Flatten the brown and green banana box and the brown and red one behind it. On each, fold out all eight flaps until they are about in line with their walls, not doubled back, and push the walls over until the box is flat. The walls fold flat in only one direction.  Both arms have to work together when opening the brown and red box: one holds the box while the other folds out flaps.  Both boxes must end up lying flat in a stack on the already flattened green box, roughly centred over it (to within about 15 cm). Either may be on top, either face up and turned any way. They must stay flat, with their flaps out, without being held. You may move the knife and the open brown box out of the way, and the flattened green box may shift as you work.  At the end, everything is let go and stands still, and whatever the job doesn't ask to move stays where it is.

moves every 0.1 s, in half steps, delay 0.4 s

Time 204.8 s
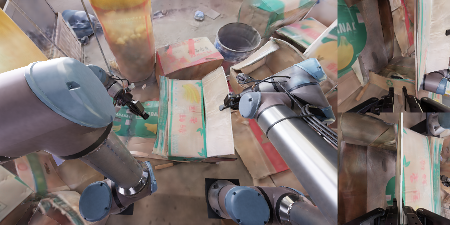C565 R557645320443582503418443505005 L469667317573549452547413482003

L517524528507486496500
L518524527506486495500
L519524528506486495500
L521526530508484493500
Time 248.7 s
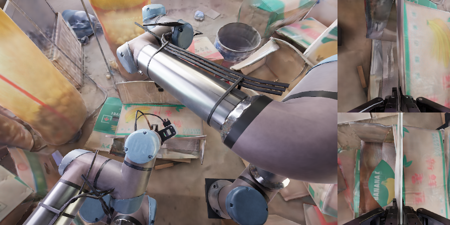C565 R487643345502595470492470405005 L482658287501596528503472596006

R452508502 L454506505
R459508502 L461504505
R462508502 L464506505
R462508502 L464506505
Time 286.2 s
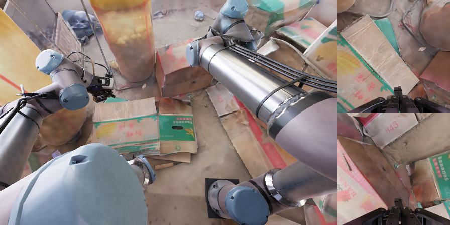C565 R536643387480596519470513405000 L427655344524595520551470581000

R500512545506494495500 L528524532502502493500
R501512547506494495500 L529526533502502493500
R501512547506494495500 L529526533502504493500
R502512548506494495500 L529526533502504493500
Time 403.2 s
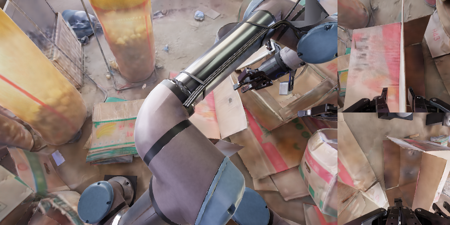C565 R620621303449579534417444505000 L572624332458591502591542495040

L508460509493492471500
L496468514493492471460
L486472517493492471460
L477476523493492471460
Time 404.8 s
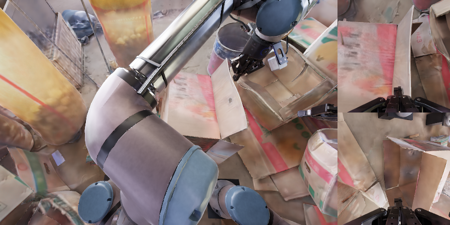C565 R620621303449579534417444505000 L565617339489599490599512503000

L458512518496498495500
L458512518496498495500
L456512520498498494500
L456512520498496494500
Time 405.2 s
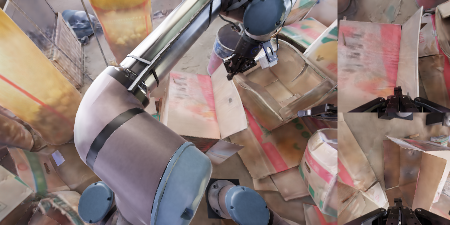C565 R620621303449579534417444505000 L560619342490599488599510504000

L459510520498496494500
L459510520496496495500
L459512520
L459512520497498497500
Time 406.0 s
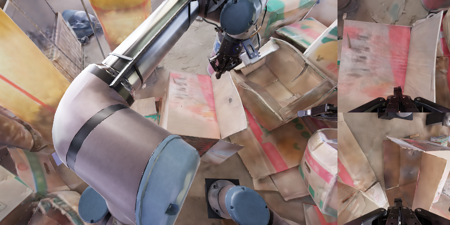C565 R620621303449579534417444505000 L550622347494599484600507506000

L459512520496496495500
L459512520
L460512519496498495500
L459512520
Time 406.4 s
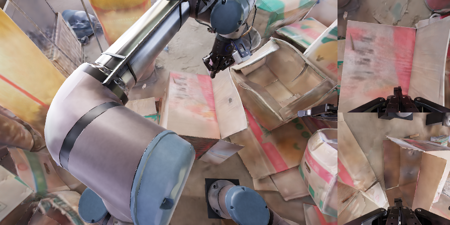C565 R620621303449579534417444505000 L545624349496598483600506508000

L458512518496498495500
L456512520496496495500
L456512520498496494500
L456512520498496494500
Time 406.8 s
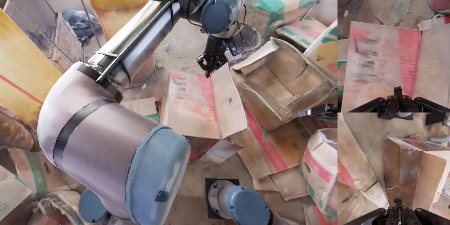C565 R620621303449579534417444505000 L540626351497598481600504509000

L460512519
R490500506500500500540 L460512519497496497500
R481498511497498500540 L460512519497496497500
R472498519496498498540 L459512520496496495500
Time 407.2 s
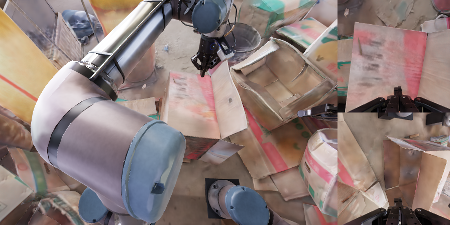C565 R620621303449579534417444505000 L535628354499598479599503510000

R466498522493496498540 L457512521496496495500
R463498524492496497540 L457512521496498495500
R463498524492496497534 L457512521496498495500
R460498524492496497520 L457512521
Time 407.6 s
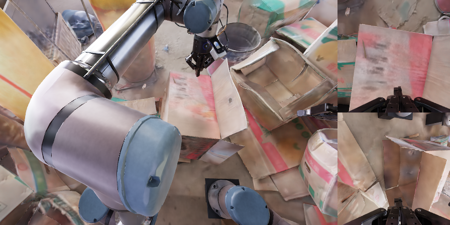C565 R619621304449579533417444505011 L530630356501598478599501512000

R462498523492496497520 L460512519497498497500
R462498523493496498512 L460512519497496497500
R462498523493496498500 L459514520496496495500
R463498524493496498500 L459514520496496495500
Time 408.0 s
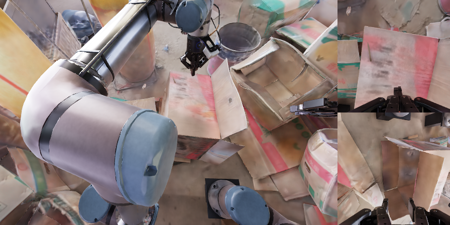C565 R615621307449581530416446506048 L525631358503597476599500513000

R461498526492496497500 L457514521496496495500
R461496526492494497500 L457516521496496495500
R461496526492494497500 L457516521496496495500
R461494526493494495500 L457516521496498495500
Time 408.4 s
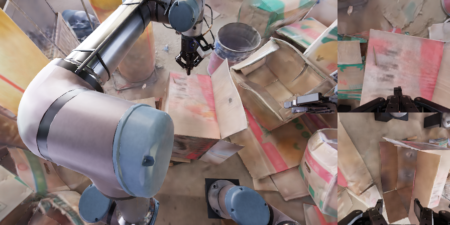C565 R610621310450582527416446506060 L520633361505597475599499514000

R463494524493496495500 L460516519
R463494524492496497500 L460516519496498495500
R464494526493496498500 L459516520496496495500
R464494526493496498500 L459516520496496495500
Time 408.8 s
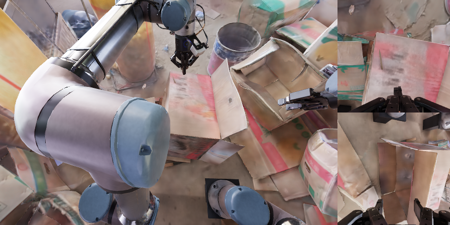C565 R606621313450584523415448506060 L515634363507596474599497516000

R461496526493496498500 L457516521496496495500
R461496526492496497500 L456518520496496495500
R461496526492496497500 L456518520496496495500
R461496526492496497500 L456518520495498497500
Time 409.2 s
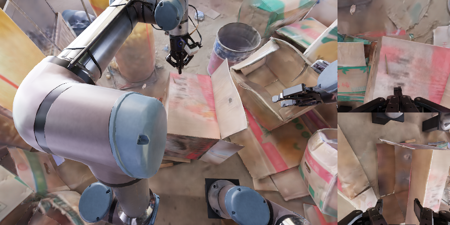C565 R601620316451585519414449506060 L511636366509596472598496517000

R463496524492496497500 L460516519
R463496524492496497500 L460516519495498497500
R463496524492496497500 L459514520
R461496526492496497500 L459514520496496495500
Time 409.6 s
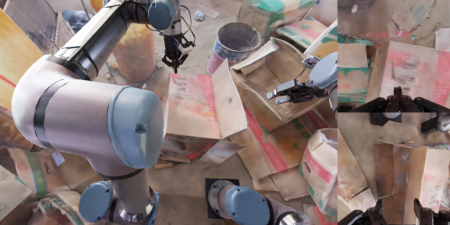C565 R597620319451586516414450506060 L506638368511595471598494518000

R461496526492496497500 L457514521496496495500
R461498526492496497500 L457514521496496495500
R461498526493496498500 L457514521496496495500
R461496526493494498500 L457516521496496495500
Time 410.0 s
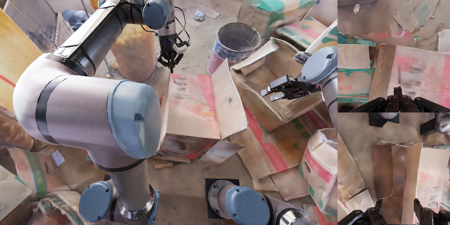C565 R592619322452587512413451507060 L501640370512594469598494519000

R464496526493496498500 L459514520
R464496526492496497500 L462516520496496495500
R464496526492496497500 L462518520496496495500
R461496526492496497500 L462522520496496495500
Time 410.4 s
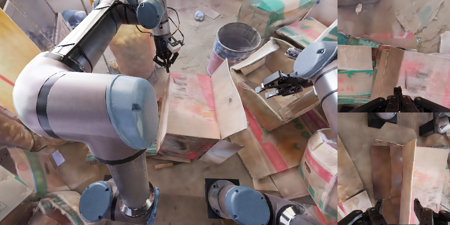C565 R587619325453588508412453507060 L496642372515593468597492521000

R461496526492496497500 L462524520496496495500
R460496527492494497500 L462524520496496495500
R460496527492494497500 L462524520496496495500
R460496527492494497500 L462524520496496495500
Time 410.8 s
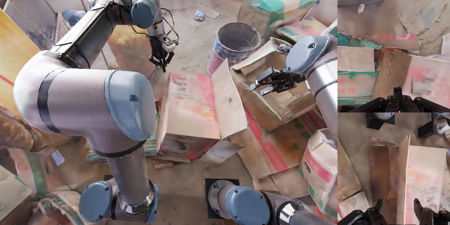C565 R583619328454589504412454507060 L491644375517593466597491523000

R463496524493496498500 L463522519496498495500
R473498518 L469526516493492501500
R484498512 L475532514491488505500
R491500508 L478538511488484511500
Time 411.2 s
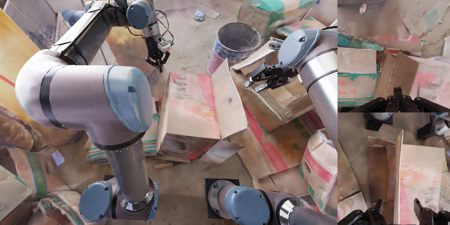C565 R578618331455589500411455506060 L487647377519592465596489525000

R495500504 L481542511488482513500
L484536509489484512500
L490536506489484512500
L494536505489484512500
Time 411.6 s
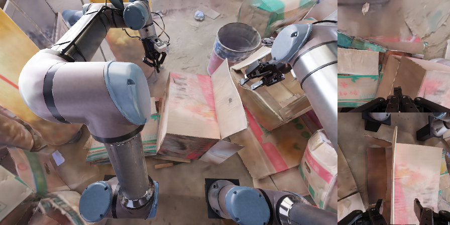C565 R575618333455590498411456506060 L483650379520591463596491528000

L497538503489484512500
L500538503489484512500
L501536502489486512500
L503532500491486511500
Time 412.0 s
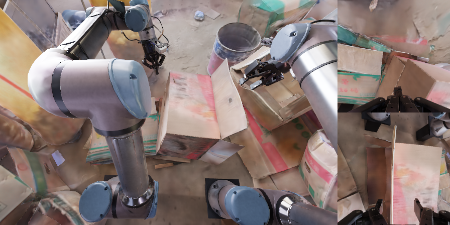C565 R575618333456590498411456506060 L481655380518590460594497535000

L503526500492490509500
L503524500494490508500
L503522500494492508500
L503520500495492507500
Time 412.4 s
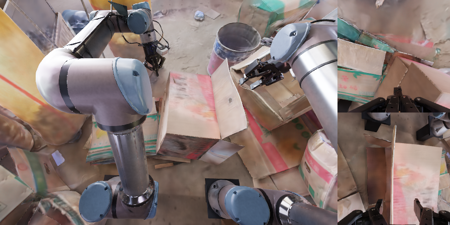C565 R575618333456590498411456506060 L481660380516589457591503541000

L503520500494492505500
L503518500494492505500
L503518500495494504500
L502516499495494504500
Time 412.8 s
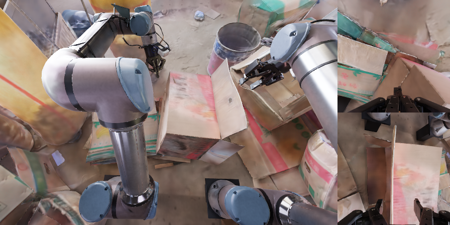C565 R575618333456590498411456506060 L482662380515588455589508544000

L500514500497494505500
L500512500497496505500
L501510502498496504500
L501510502
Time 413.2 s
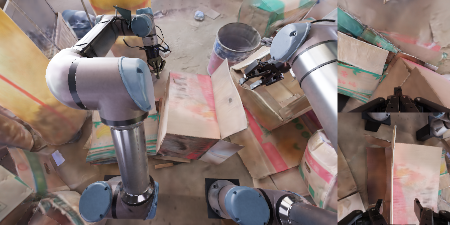C565 R575618333456590498411456506060 L482665380515587454588510547000

L501510502497496503500
L501508502
L501508502
L503508500497496503500
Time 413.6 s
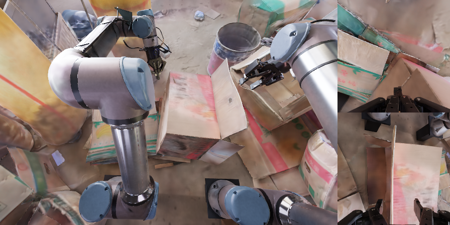C565 R575618333456590498411456506060 L482666380514587453587513548000

L503508500
L502508499
L502508499498496504500
L500508500
